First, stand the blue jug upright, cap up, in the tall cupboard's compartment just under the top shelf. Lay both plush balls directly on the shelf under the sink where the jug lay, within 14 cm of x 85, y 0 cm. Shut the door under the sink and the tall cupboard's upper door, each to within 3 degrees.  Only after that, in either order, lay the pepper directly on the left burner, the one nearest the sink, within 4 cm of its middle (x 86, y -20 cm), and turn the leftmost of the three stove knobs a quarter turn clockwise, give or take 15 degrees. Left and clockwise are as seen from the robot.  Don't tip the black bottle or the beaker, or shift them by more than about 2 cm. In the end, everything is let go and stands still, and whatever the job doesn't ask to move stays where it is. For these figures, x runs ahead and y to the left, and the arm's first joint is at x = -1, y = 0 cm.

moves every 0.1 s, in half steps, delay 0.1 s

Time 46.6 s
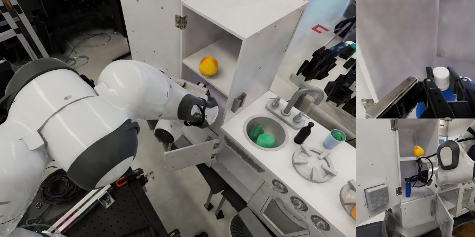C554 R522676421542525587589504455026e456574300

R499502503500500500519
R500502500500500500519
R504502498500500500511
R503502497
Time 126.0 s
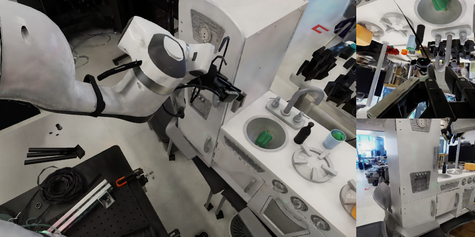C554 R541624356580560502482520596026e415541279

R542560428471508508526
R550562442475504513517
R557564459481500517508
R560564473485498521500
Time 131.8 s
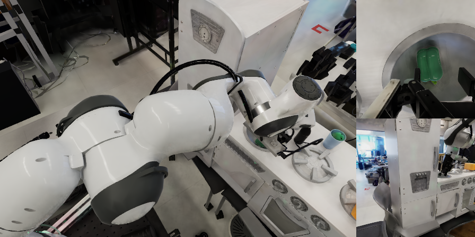C554 R576684362506596526437484576057e469589293

R531544522503492492500
R533534523505494491500
R533530521505494491500
R531530522503496492500
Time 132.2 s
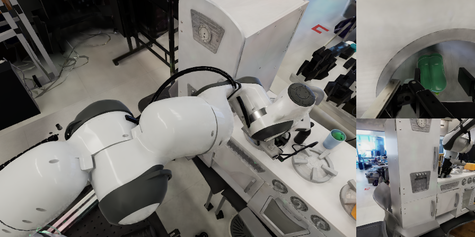C554 R576690364506597526435484574057e470593294

R530528520504496494500
R530528520504496494500
R528530521504496494500
R527528519504496494500
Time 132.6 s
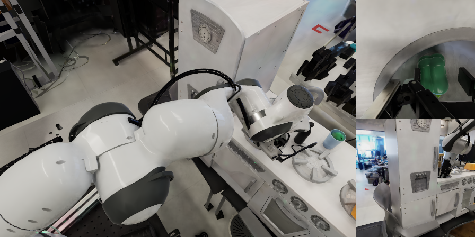C554 R577692364506596526434484574057e471595295

R527526517504498494500
R526520515503498492500
R525518513501498493500
R525516513501498493500
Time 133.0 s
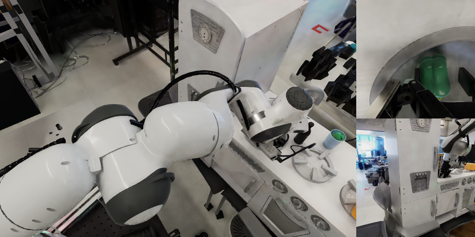C554 R577694365506596526434484574057e471597295

R524514512501498493500
R524514512502498495500
R524512512502498495500
R521506509502498495500
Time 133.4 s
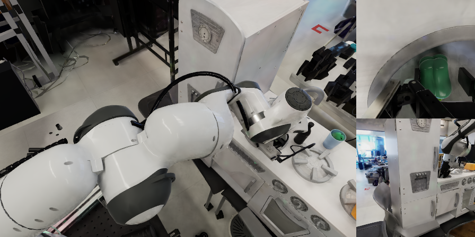C554 R578695366506596527434484573057e471598295

R518500506
R513494501
R507492497
R502492495
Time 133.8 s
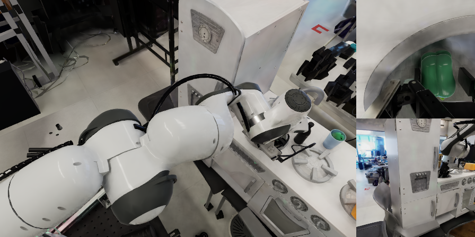C554 R580697367508596528433485573057e472602296

R500494494
R500496494
R498496494
R498496494
R498496494
R498496494
R498496494
R498496494
R498496494
R498498494
R498498494
R496500495
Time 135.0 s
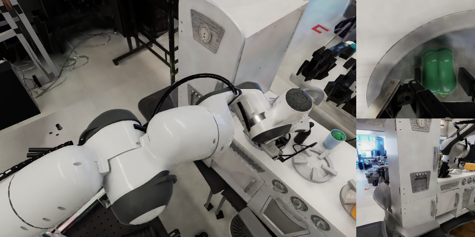C554 R581696367509596528433485573057e472602296

R496500495
R496502495498500501460
R496502495498500501460
R495502498501500502460
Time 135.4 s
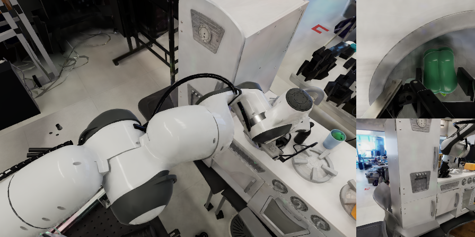C554 R581695367509596527433486573049e472601296

R491504504501500502460
R490504506501500502460
R492504508501500502460
R492504508501500502460
